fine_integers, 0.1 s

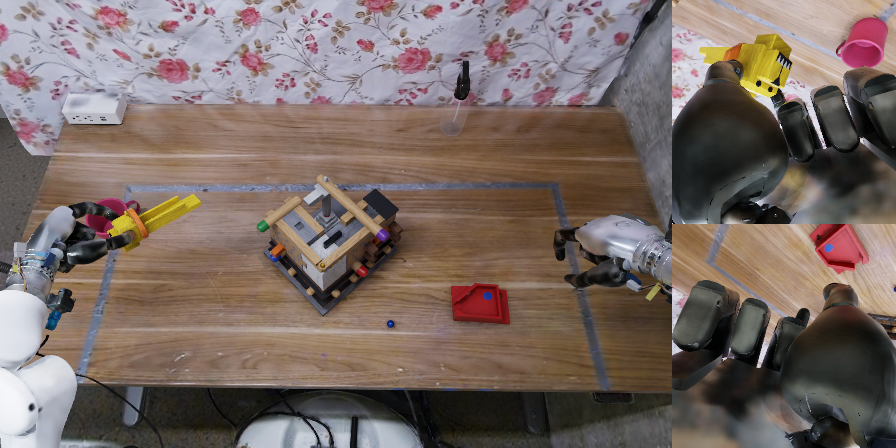R 468 -382 272, -3 25 -97, -99 -11 0, 27, tips 1 -153 238, 2 -188 239, 9 -150 145, 31 -152 139, 49 -153 126. L 511 352 295, 45 -62 -64, 66 72 -22, 34, tips -34 149 227, -34 196 225, -17 159 128, 3 163 122, 21 171 111. Camera 109 -12 1041, 49 1 -87, 2 -100 0
46778,-38247,27161,-22026,19683,2847,2684,131,-15279,23844,245,-18813,23910,900,-14967,14484,3063,-15235,13863,4944,-15255,12595,51134,35152,29508,7432,22320,-6324,3446,-3411,14946,22663,-3353,19570,22480,-1704,15870,12794,312,16255,12223,2057,17093,11079

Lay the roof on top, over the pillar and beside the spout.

46796,-38239,27181,-22022,19674,2840,2919,152,-15360,23816,245,-18812,23910,907,-14956,14497,3063,-15235,13863,4944,-15255,12595,49766,32843,28311,7797,22263,-6219,0,-3410,14943,22664,-3354,19571,22480,-1704,15870,12793,311,16255,12222,2057,17093,11079
